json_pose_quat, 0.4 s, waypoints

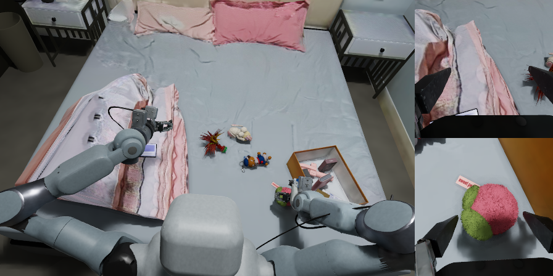R 356 -349 46, 45 -3 -89, -7 -100 -1, 93. L 551 226 286, 82 -8 -57, -11 -99 -1, 101. Camera -95 -9 1115, 56 3 -83, 8 -100 2
{"right": {"position": [0.356, -0.349, 0.046], "rotation": [0.005, 0.973, -0.033, 0.230], "gripper": 0.093}, "left": {"position": [0.551, 0.226, 0.286], "rotation": [0.022, 0.883, -0.050, 0.465], "gripper": 0.101}}

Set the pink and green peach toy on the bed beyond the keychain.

{"right": {"position": [0.368, -0.349, 0.011], "rotation": [0.006, 0.975, -0.032, 0.218], "gripper": 0.094}}
